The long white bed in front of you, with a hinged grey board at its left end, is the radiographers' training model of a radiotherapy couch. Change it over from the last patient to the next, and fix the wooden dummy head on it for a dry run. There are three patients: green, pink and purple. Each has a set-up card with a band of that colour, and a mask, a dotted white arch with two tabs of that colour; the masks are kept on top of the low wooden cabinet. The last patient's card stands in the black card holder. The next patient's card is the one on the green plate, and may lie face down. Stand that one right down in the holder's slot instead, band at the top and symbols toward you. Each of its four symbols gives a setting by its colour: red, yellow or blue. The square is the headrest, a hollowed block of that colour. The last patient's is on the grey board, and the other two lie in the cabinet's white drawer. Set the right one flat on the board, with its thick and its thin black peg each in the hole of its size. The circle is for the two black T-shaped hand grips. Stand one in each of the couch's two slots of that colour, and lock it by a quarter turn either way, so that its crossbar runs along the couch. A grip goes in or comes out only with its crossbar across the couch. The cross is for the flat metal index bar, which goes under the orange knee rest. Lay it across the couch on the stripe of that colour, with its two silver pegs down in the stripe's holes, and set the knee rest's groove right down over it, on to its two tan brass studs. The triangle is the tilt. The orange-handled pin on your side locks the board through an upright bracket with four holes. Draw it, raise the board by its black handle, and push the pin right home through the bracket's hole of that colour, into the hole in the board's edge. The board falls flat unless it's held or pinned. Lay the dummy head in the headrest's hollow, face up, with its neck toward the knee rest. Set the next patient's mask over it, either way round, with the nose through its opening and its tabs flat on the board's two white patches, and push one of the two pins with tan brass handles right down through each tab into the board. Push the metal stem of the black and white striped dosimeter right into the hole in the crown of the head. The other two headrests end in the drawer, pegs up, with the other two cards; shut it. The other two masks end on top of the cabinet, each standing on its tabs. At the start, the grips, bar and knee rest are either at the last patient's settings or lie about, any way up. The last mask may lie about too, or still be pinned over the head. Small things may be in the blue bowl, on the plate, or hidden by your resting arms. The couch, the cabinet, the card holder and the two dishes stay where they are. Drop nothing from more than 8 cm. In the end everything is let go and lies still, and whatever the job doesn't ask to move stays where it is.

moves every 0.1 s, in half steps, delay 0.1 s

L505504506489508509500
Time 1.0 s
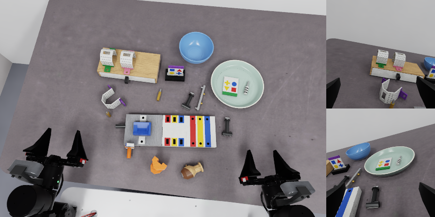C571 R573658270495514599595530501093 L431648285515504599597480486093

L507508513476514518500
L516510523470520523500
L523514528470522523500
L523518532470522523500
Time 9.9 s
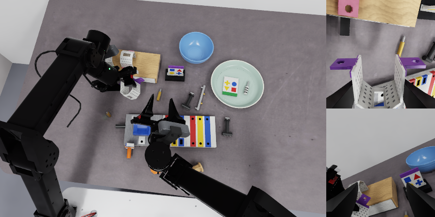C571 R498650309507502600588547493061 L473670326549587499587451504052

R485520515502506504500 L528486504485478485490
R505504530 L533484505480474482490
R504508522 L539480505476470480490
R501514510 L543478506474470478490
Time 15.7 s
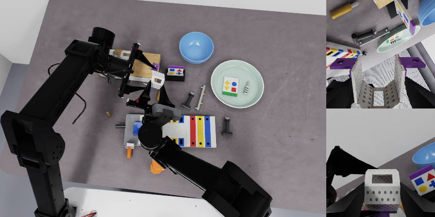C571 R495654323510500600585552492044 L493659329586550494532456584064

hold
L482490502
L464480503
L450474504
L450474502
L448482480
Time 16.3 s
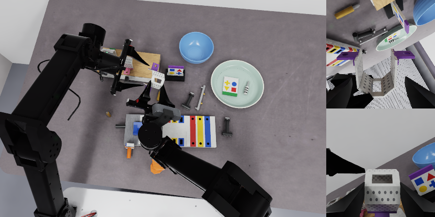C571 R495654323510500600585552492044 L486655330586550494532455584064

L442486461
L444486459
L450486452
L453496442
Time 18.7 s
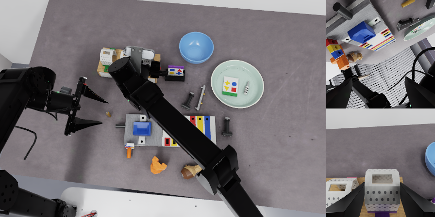C571 R485659350512548587599502485044 L457654298586550494532455583064

R506512503495500494490
R508516503
R506516503
R505502506
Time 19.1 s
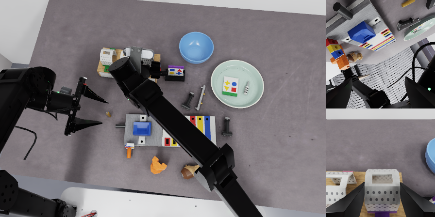C571 R485663351513551585599499486044 L457654298586550494532455583064

R504492504
R502488504
R502488502
R504488502
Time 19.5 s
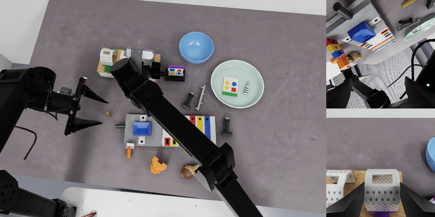C571 R485664351513551585599499486044 L457654298586550494532455583064

R504490502
R502492502
R502496502
R504498502
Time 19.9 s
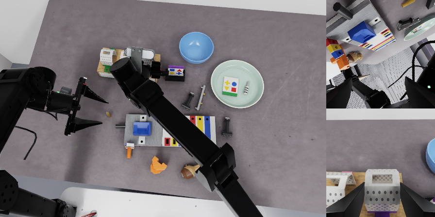C571 R485662351512550586599500486044 L457654298586550494532455583064

hold
hold
hold
hold
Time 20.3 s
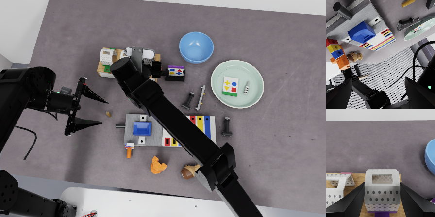C571 R486662351513550586599499485044 L457654298586550494532455583064

R502502500
R504502500500502502490
R506498501
R506494503
R504502502
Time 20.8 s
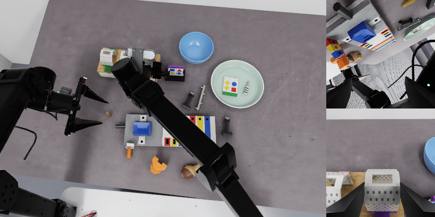C571 R487663351514550586599499485044 L457654298586550494532455583064

R502510500
R498508500
R498506502
R498508500
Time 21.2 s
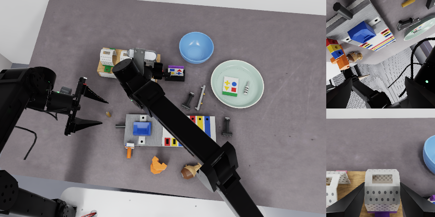C571 R487664352514550586599500485044 L457654298586550494532455583064

R498508500
hold
hold
hold
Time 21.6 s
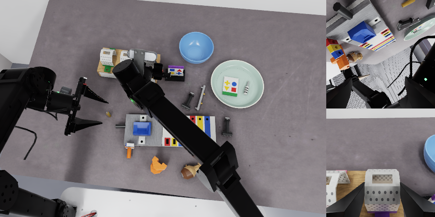C571 R487665351514549586599500484044 L457654298586550494532455583064

hold
R498502500500500502514 L501504506511506511500
R498502500500500502514 L503508512522514520500
R500502500500500500511 L504510522528518526500
L504514528531518527500
R499480486 L505518532531518527500
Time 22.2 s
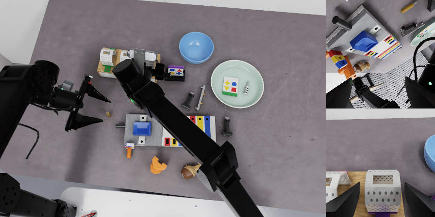C571 R487665352514549586599500484056 L458656300579561493545450574064

R496456474 L505518536531518527500
R511440465 L503518534528516526470
R531438463 L503518530524514522470
R544442470 L503516530522512520483
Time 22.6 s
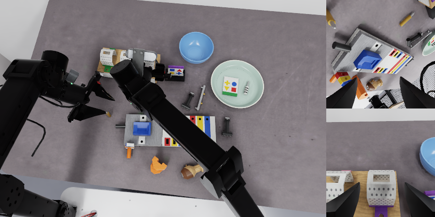C571 R489656345513550586599500485056 L459659305566575497563448558037

R550448476 L503514530522512518500
R556454479 L503514532522514518500
R557458481 L503514532522512518500
R557460483 L503516532522512520500
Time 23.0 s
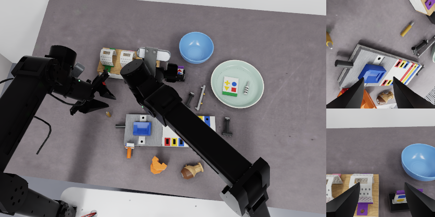C571 R498648341514549586599500484056 L460661309557582501572449548035

R559462483 L503516534524512520500
R557462483 L503516534524514518500
R531476489 L506518540526516522500
R508492497 L508520545528518526500
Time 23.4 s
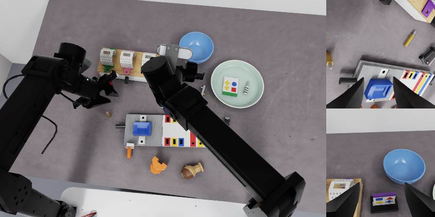C571 R510640338514549586599501483056 L461664314547588507581453535035

R496504496 L508522549533518527500
R496504498 L504522550533518527500
R496502498 L504522548533518529500
R496500498 L506524546533518529500
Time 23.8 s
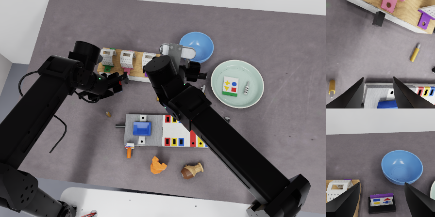C571 R510640338514549586599500483056 L463668321533592519592464517035

L506522546533518527500
L504522548533518527500
L504522546533518529500
L504522542531518527500
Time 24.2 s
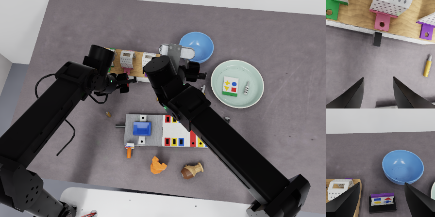C571 R510640338514549586599500484056 L464672327520592533598479500035

L503514532522512518500
L500510528521510514500
L502510526521510514500
L504510526522512516500
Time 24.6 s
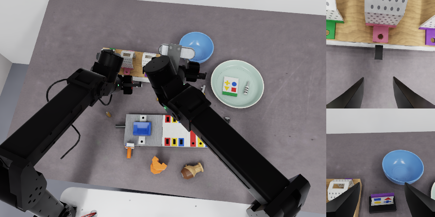C571 R510640338514549586599500484056 L464676331511589544599494489035

L504502524517508511500
L502504520510504505500
L502510518506500501500
L502514518
